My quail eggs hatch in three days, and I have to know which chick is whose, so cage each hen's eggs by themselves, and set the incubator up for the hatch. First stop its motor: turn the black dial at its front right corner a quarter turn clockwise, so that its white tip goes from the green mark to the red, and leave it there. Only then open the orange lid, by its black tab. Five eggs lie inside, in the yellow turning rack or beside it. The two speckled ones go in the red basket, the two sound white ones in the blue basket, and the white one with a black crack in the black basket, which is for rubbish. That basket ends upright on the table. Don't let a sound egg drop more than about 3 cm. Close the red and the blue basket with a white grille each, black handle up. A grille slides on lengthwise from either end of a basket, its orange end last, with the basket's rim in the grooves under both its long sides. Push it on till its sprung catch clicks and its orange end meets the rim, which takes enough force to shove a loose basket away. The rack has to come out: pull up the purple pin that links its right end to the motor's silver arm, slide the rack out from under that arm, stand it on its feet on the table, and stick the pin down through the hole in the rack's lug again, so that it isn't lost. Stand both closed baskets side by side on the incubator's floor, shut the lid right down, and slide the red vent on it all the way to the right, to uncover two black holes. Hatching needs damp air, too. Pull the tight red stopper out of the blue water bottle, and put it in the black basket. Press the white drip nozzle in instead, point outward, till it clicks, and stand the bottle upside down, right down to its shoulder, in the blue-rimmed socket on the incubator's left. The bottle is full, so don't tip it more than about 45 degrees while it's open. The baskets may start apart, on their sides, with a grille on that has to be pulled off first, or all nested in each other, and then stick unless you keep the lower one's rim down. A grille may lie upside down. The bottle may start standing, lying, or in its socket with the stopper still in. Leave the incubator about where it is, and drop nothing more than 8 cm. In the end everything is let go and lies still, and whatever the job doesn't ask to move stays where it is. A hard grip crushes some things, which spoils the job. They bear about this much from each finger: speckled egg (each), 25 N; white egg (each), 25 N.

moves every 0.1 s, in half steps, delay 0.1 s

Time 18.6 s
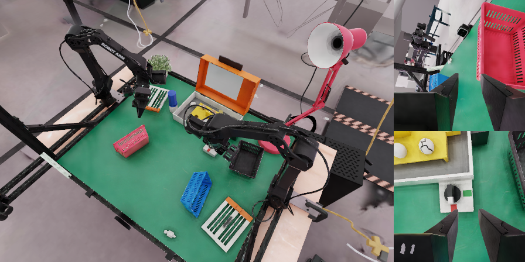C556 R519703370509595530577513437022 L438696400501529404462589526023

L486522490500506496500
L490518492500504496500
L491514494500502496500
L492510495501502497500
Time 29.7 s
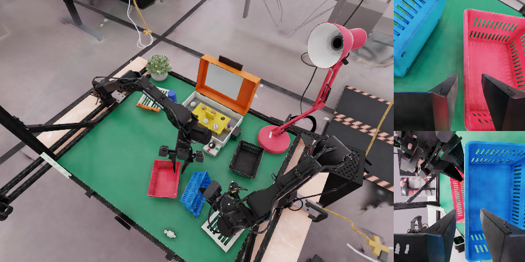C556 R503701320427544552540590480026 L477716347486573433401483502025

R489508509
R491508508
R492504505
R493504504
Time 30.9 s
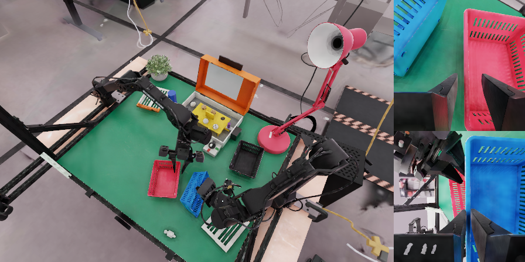C556 R499703323427544553540589480005 L477716347486573433401483502025

hold
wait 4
R502470503500498496496 L508474528500498500500
R499436506499496491496 L515448557503496501500
R496446509498494482496 L519448571506488501500
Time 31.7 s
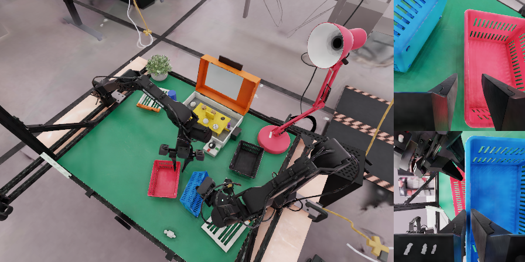C556 R499700323428546552542588480005 L478714350487573433401483501025

R493472511499492479496 L517462568507482500500
R491488513498490478496 L517474565510478501500
R493492507499494487496 L512484542507486500500
R495494508499494487496 L512492545507486500500
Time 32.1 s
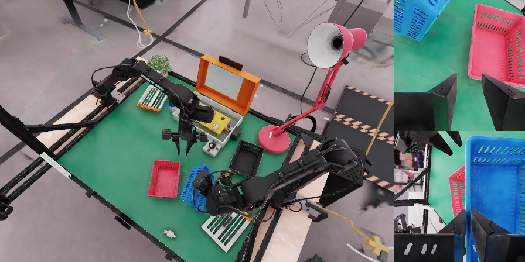C556 R498695325433557547556581481005 L481706363494577436402483489025

R493496511498492482496 L514496560510480501500
R492496514498490478496 L520496573512476500500
R494496506499494487496 L515496545507484500500
R495498508499496487496 L512498542507486500500
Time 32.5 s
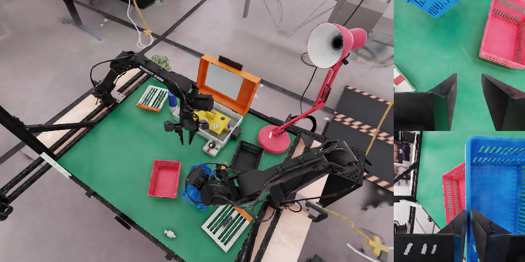C556 R498694327438566543567573483005 L484704374502581441404484475025

R492500510500492481496 L515498557510480501500
R492500514498490478496 L518498574513476501500
R494498509499494487496 L512500545507484500500
R494498509499494487496 L512500545506484501506
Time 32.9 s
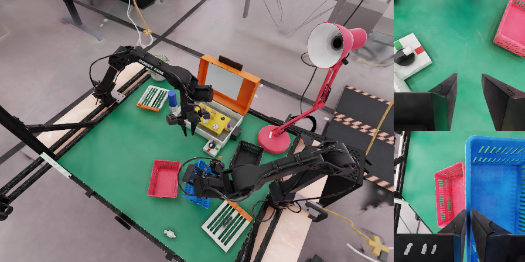C556 R497695329445574539576563486005 L487704385508585447409486462025

R493502511500492481496 L515500557508480502506
R491502513498492478496 L521500574512476500500
R495500508499496487496 L512500545507486500500
R495502508499494487496 L511500543507486500500
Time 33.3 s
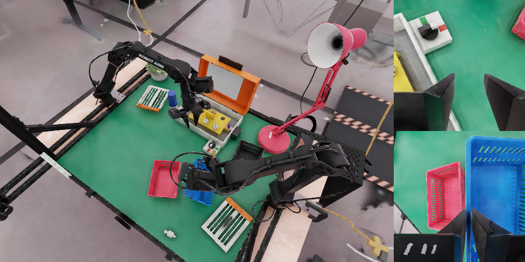C556 R496695331453581536583554488005 L489704394514587453413488451031

R493504511500492481496 L515498557510480501500
R492504514499490477496 L519500575513474501500
R495502508499494487496 L512500545507484500500
R494504509499494487496 L511502543507486500500
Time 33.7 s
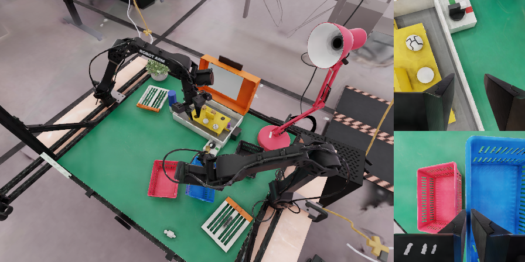C556 R495697333463587532591542492005 L492704406520590462421491439031

R492506510498492482496 L516502559510482501500
R492508514498490478496 L521500574512474500500
R496506509500494486496 L513500546507484500500
R494504509500494486496 L510504541507486500500
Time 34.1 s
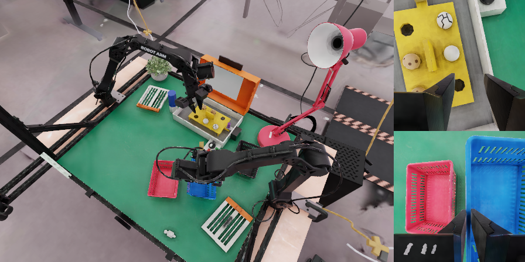C556 R494698335471591529595531496005 L495704416523593470429495430031

R492508510498494482496 L515506557509480499500
R492512514498492478496 L518510574510474501500
R496506509499494487496 L513506546507484500500
R494508509500492486496 L511512536504488500505
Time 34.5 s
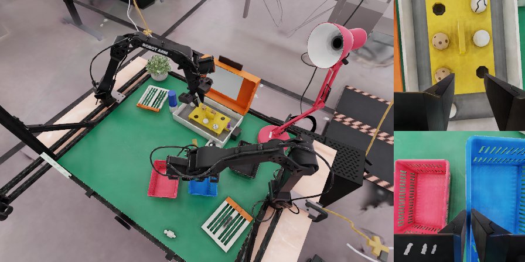C556 R493700337483595526598518501005 L498705428527594480440500420031

R493510511500492481496 L512520537507488500505
R493512511500492481496 L512522542507486500500
R494506509499494487496 L508516531506490501500
R492510510498492482496 L503506512
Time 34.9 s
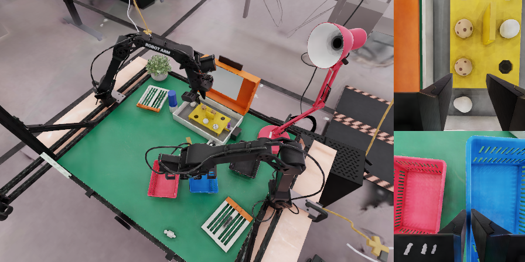C556 R492703339492596525600507505005 L500708434528595486446504416035

R491512513498490478496 L502502503
R494514513499492479496
R495506508500494488496
R494504506499496491496
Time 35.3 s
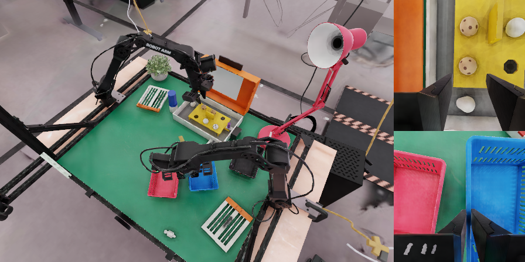C556 R491705341505597523599492511005 L500709435528595487447504415035

R494504506499496491496
R497506507501496490496
R495506508501494490496
R495504508499494491496
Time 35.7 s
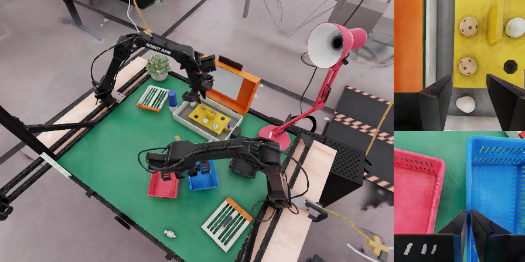C556 R491707342510597522598486513005 L500709435528595487447504415035

R497504507499496491496
R496502505500498493496
R498500504
R497498502
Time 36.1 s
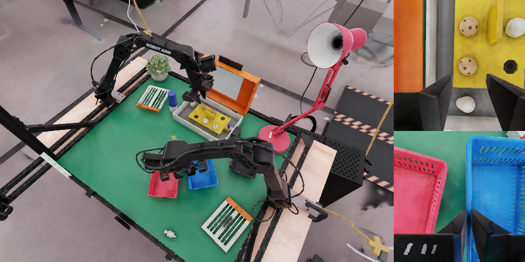C556 R490708343516596522597480516005 L500709435528595487447504415035

hold
hold
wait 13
R500512500
R502520499499498498496
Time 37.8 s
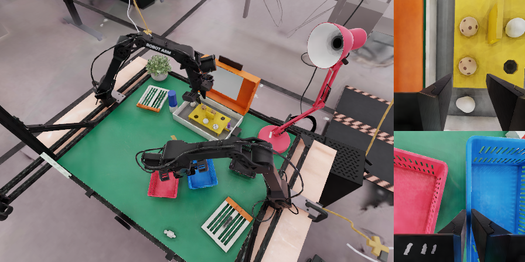C556 R490708343516596522597480516005 L500709435528595487447504415035

R502522499
R500520500
R500514500
R502512499
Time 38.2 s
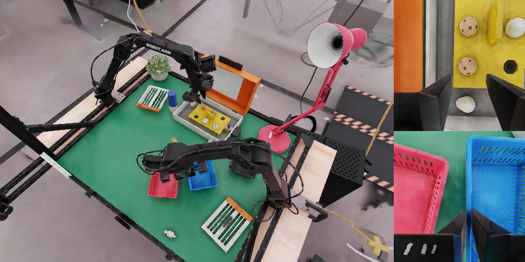C556 R490712343516596522596480517005 L500709435528595487447504415035

R500510500
R500512500
R501512502
R502512499
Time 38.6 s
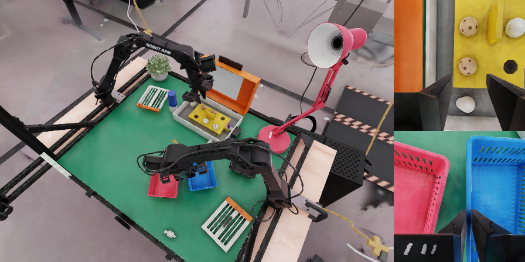C556 R490714343516596522596480517005 L500709435528595487447504415035

R502508499502500499522
R500502500502500499522
R500500500500500500517
hold
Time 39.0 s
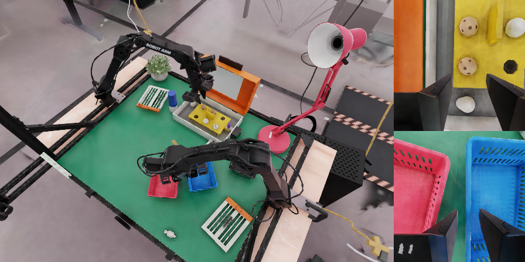C556 R490715343516596523596479517024 L500709435528595487447504415035

hold
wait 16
L503516498
L508528497
L508532495
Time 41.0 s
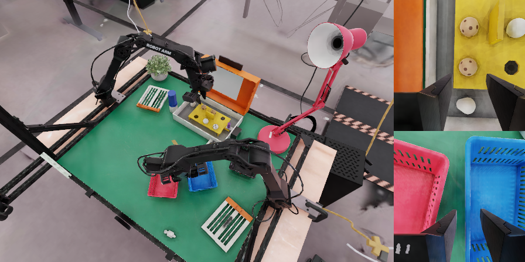C556 R490715343517596523596479517025 L501711435528595487447504415035

L506524494
L504518495
L503516498
L503512498
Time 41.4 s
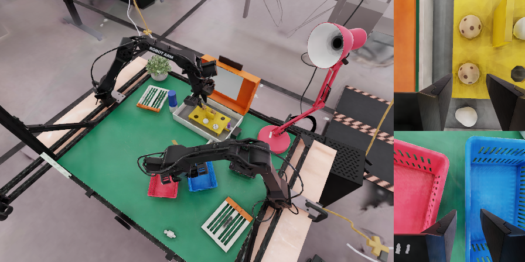C556 R490715343517596523596479517025 L502715434528595487447504415035

L503510498
L503510498
L503510498
L502510499
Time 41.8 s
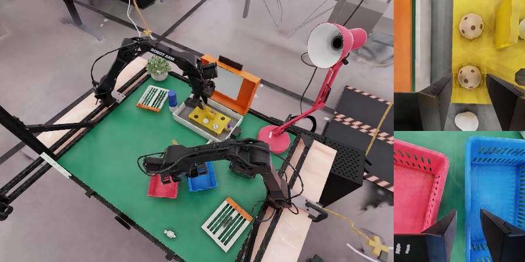C556 R490715343517596523596479517025 L503718434528595487447504415035

L502510499
L502504499500500500495
L500500500500500500495
L501500502500500500492
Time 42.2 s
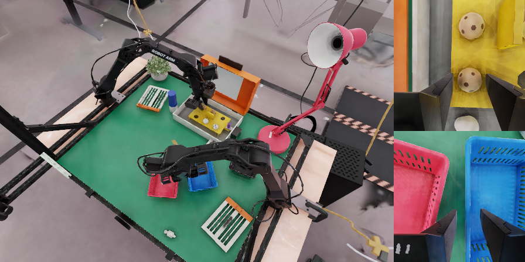C556 R490715343517596523596479517025 L503719434528595487447504415033

L500500500500500500492
L500498500500500500492
L500500500500500500492
L500500500500500500492
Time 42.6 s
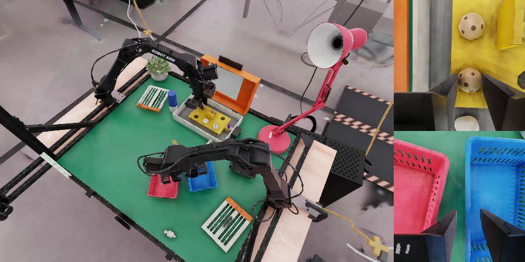C556 R490715343517596523596479517025 L503719434528595487447504415025

L500500500500500500495
L500500500500500500506
hold
hold
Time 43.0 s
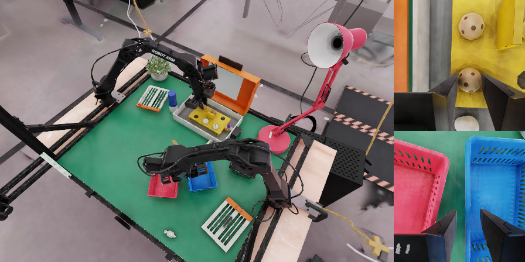C556 R490715343517596523596479517025 L503719434528595487447504415025

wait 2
R506464494500498504500 L494462499
R511428488502498506500 L490424499
R532430498502496515500 L483426477499508498500
R552454512503494519500 L477450456499514498500
R561466521502492522500 L474466443500514500500
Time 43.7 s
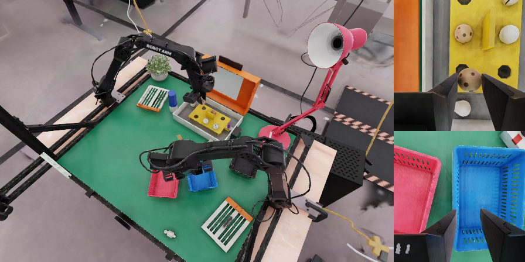C556 R494704343509597524597486519025 L501707431528595486445504416025

R540476515501494513500 L481478462501510502500
R541476512501494516500 L481488460500510500500
R552472514501494521500 L476494447500514500500
R562468520502492522500 L470494434500518500500
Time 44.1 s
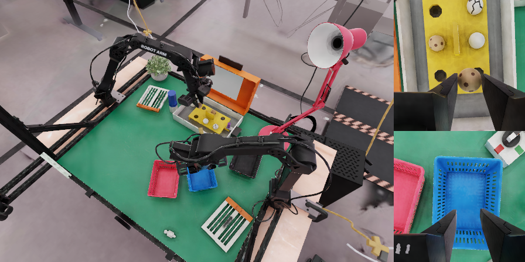C556 R502699345498597525597496522025 L497704424526595484439504420025

R542478514501494513500 L480496454500512500500
R536480512501496513500 L478498455500512500500
R541476512501496513500 L474500443500516500500
R547474515501494516500 L468498430500520500500
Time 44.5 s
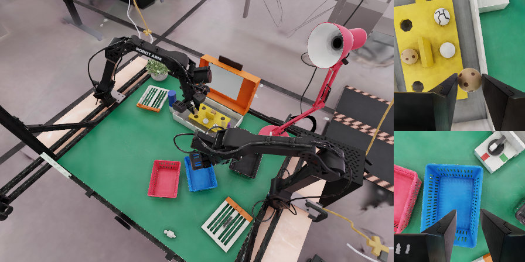C556 R513693349483595525596510527025 L492703412524595481431504428025

R530484510502496511500 L478498455500512500500
R512496504 L481500455500512500500
L475502445500514500500
L469500432500518500500
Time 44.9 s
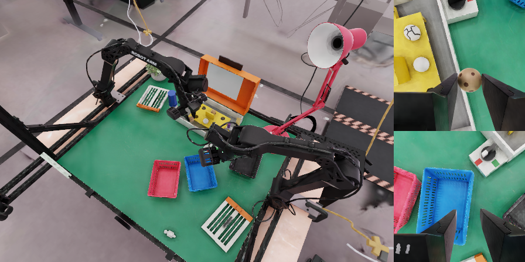C556 R518691351477594525594515530025 L488702403523595479425504434025

L480500454500512500500
L481500455500512500500
L475500445500514500500
L468500430500518500500
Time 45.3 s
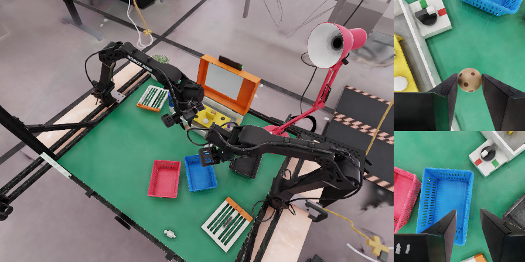C556 R518691351477594525594515530025 L483703391521595477418504443025

L481500455500512500500
L481502455500512500500
L475502445500514500500
L468500430500518500500
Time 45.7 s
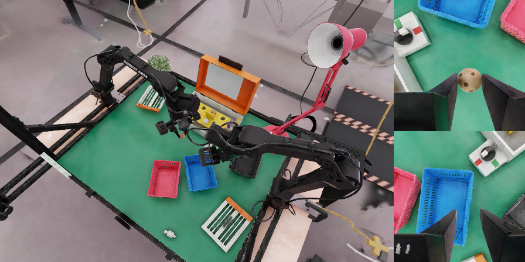C556 R518691351477594525594515530025 L479703382519595476414504450025

L481500455500512500500
L482502457500512500500
L476502444500514500500
L469502429500518500500
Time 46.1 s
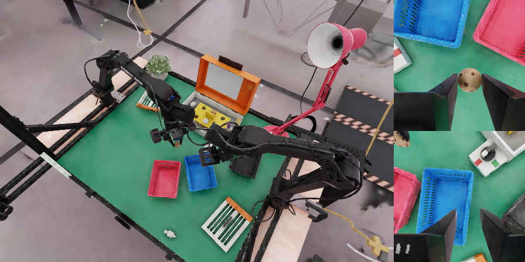C556 R518691351477594525594515530025 L474703370516595474408504460025

L479502456498512501500
L482506457498512501500
L477510446500514500500
L470510431500518500500
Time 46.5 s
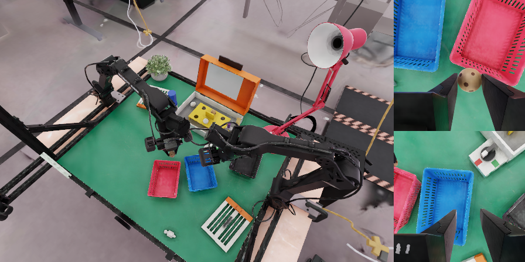C556 R518691351477594525594515530025 L469704359513595472405503469025

L479506456500512500500
L486524466500510500500
L484540463500510500500
L483544459500510500500
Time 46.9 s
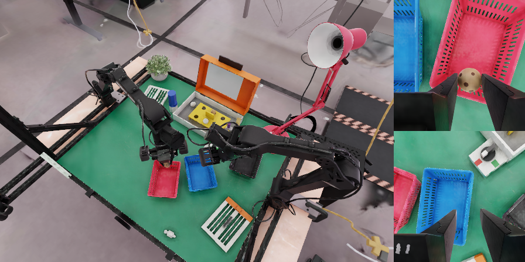C556 R518691351477594525594515530025 L465708350510595471403503477025

L489540476500506500500
L499536491
L502532499
L500526500
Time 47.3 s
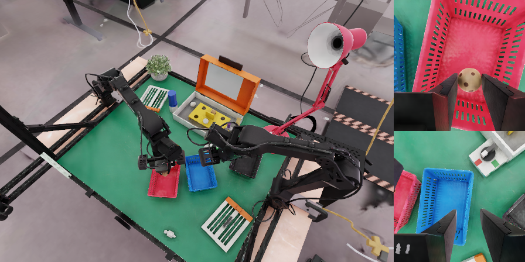C556 R518691351477594525594515530025 L463715346509595471402503481025

L500520500
L499516498
L499514498
L500514500
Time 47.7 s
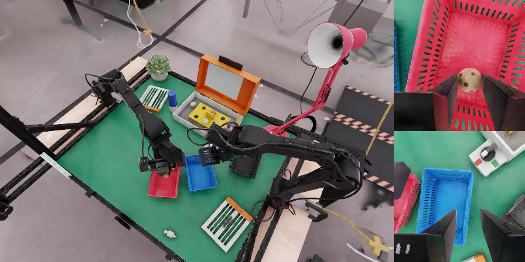C556 R518691351477594525594515530025 L463719346509595471402503481025

L498512501
L498510501
L500510500
L502508499
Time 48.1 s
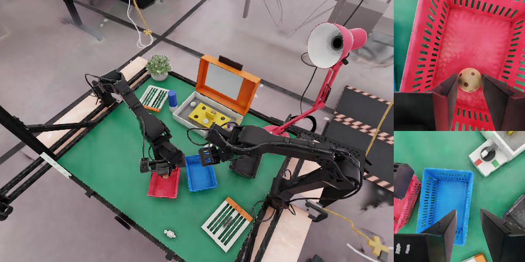C556 R518691351477594525594515530025 L463722346509595471402503481025

L500504500499502498514
L497502499500502500513
L499500498500500500509
hold
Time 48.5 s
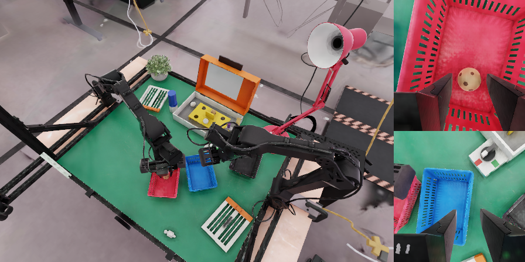C556 R518691351477594525594515530025 L463723346509595470402504482037

hold
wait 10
R501510528501498497500 L497478507
R504518554498496494500 L498454511
R505522561500494493500 L499448513
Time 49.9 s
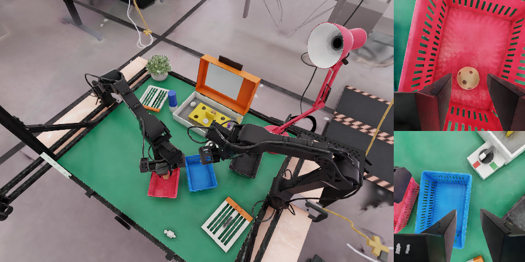C556 R518692354478594525594514529025 L463721346509595471402504481037

R504520562501494494505 L501452509
R506522565502496492505 L499458506
R506524569501494490500 L498456504
R503516546501496494500 L498470501
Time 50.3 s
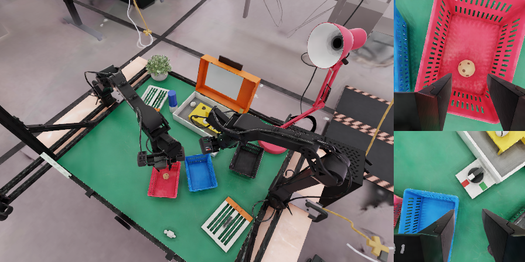C556 R519696365481595524594511532029 L463712348509595471402504481037

R504516547500496496500 L500488500
R501518558501496494500
R505524571500494493500
R502516548501496494500
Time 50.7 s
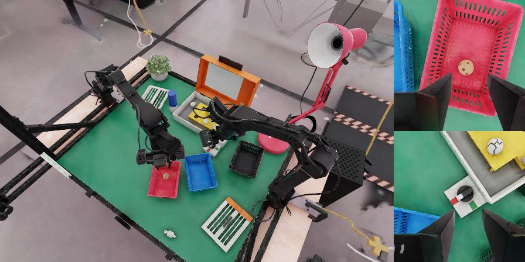C556 R520700378485596524593506536030 L463708348509595470402504481037

R505516549501498494505
R504518554500496493505
R505520561500496493500
R502514548501496494500
